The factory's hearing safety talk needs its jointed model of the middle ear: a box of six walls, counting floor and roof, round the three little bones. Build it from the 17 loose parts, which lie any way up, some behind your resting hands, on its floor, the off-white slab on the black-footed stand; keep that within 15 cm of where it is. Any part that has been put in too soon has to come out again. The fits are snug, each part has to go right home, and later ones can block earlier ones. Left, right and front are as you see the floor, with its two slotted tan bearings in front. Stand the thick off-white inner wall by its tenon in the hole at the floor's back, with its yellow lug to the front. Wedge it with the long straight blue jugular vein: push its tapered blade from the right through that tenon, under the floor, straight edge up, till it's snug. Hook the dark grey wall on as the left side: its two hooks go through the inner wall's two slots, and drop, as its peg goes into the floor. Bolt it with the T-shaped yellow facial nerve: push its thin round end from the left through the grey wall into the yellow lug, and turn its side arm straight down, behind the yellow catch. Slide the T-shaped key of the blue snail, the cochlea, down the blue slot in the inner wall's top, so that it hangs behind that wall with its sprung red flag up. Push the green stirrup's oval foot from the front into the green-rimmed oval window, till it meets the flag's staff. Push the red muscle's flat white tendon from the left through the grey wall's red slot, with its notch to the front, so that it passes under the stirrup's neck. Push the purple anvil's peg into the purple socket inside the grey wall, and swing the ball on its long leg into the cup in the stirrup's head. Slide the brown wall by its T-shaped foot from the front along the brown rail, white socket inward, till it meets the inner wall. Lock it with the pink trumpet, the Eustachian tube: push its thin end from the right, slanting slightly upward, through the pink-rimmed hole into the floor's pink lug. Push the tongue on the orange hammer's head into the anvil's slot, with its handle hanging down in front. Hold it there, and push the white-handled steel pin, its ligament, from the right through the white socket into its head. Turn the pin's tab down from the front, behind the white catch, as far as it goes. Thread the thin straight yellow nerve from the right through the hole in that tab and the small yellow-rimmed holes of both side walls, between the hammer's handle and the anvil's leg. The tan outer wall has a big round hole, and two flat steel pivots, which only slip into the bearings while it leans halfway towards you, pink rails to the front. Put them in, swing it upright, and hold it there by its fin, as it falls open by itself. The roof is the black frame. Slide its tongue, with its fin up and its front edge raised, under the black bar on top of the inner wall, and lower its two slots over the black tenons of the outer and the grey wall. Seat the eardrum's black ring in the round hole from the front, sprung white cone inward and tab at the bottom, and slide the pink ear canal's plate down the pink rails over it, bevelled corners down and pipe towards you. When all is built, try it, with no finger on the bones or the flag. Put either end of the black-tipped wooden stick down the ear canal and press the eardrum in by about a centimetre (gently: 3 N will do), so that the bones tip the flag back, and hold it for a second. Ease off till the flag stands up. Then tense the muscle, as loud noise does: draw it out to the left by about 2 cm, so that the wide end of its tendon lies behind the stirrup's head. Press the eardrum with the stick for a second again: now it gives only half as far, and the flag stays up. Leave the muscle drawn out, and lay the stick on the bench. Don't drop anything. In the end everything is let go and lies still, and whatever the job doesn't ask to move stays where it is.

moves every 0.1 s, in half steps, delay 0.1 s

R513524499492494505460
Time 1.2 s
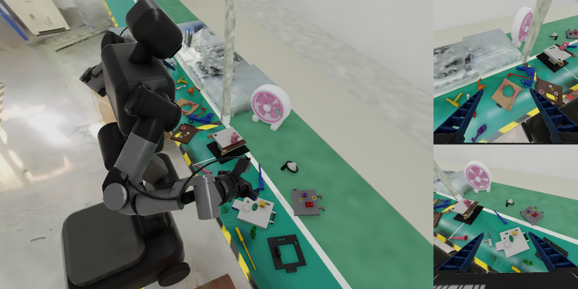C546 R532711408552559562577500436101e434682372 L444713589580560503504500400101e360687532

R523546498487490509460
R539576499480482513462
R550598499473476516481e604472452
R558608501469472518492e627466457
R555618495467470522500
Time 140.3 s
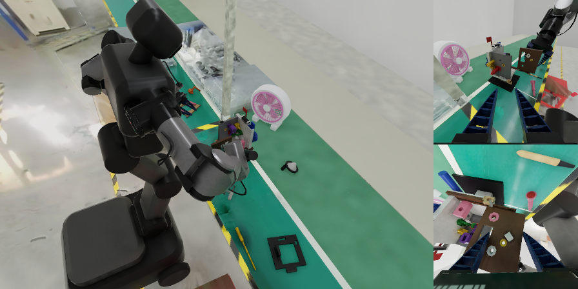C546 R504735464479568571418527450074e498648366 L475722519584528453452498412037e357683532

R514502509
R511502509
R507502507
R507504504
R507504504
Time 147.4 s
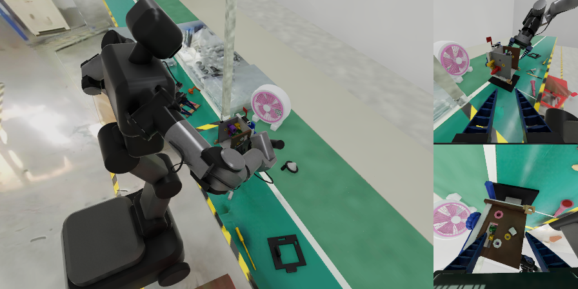C546 R530732473480567571417528451086e506657377 L475722519584528453452498412037e357683532

R454500416477498509462
R423512416467494507462
R396520422461476499475
R390518428460460489493e491462487
R397544465465460492500e508520510
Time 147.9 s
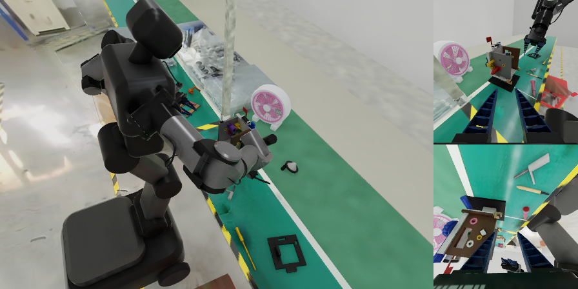C546 R515733454474583550422513439049e503646371 L475722519584528453452498412037e357683532

R405576497470466495500
R416582532480486502500
R431574549490504505500
R450568537495504504500
R464562522
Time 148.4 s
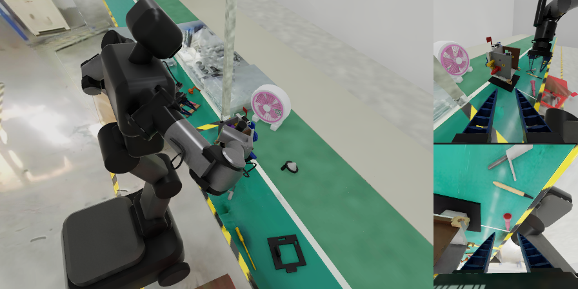C546 R497750457472591529431502427049e506658377 L475722519584528453452498412037e357683532

R480536506
R485514498
R492504495
R492504495
R492502495
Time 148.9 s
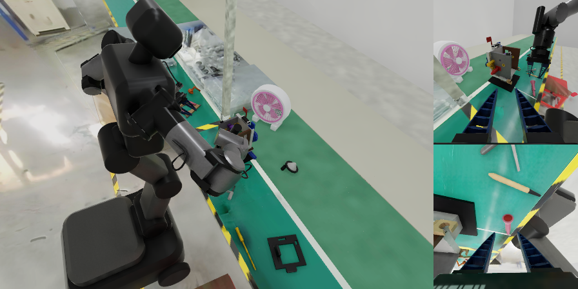C546 R495756459471591529431501428049e506664380 L475722519584528453452498412037e357683532

R492502495
R493502493
R493502493
R492502495
R492502495
R492502495
R492502495
R493502493
R496502495
R498502496
R497502498
R498502496
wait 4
R492516502
R487532506497498501500
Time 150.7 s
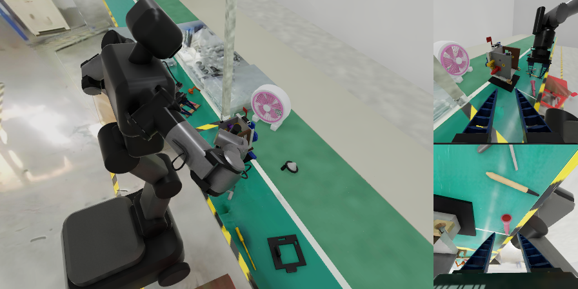C546 R494757459471591528431501427049e506665380 L475722519584528453452498412037e357683532

R484536511
R486532510
R489530510
R486530510
R488530511
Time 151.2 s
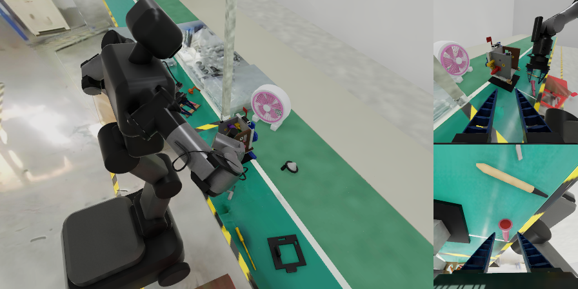C546 R491765461470592527432500427049e505671384 L475722519584528453452498412037e357683532

R488530511
R494518506500500500460
R496506502500500500460
R499502502501500498465
R499500502501500498484
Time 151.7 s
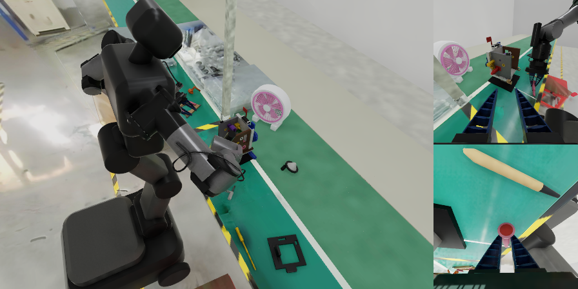C546 R489769462470592527432500427017e504674386 L475722519584528453452498412037e357683532

R499500502500500500485
R500500500500500500485
R500484500
R500466500
R502454504
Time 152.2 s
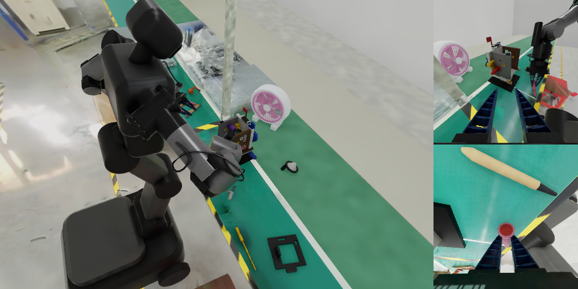C546 R488768462470592527432499427017e504673385 L475722519584528453452498412037e357683532

R506452506
R507470504
R507488504
R502496504
R502496504
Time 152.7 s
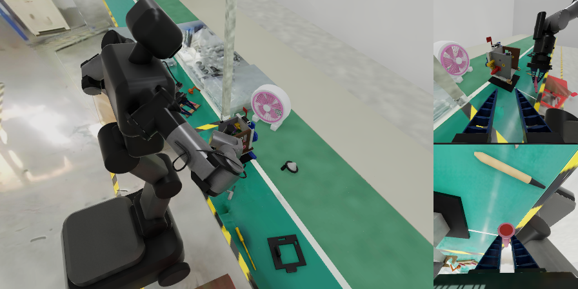C546 R489761462471592527432500427017e506670383 L475722519584528453452498412037e357683532

R502498504
R505498503
R503498502
R502498504
R502498504
R502498504
R502498504
R502498504
R502498504
R502498504
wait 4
R517486487501494498490
R536474478504488498490
R567464457510490495490
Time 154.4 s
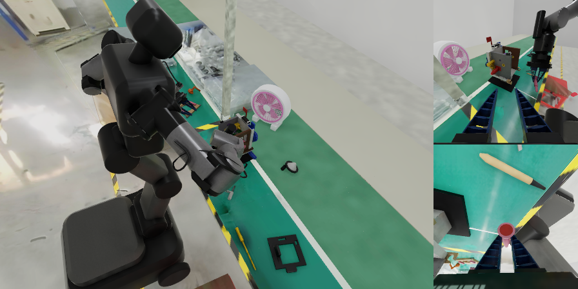C546 R490759461470591527435501424017e506667382 L475722519584528453452498412037e357683532

R583460444516494494490
R601466431521506490490
R607470433525514490490
R616482441524518489490
R620490456525520487490
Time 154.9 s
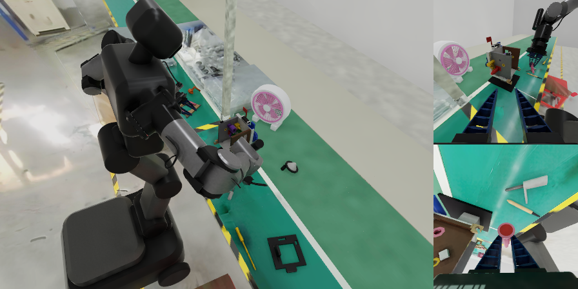C546 R513749449476586545436521426017e502654372 L475722519584528453452498412037e357683532

R620496479525518483490
R621502496525518480490e482554503
R610510532530518479490e480582516
R601516554537520479490
R563524557542524486490
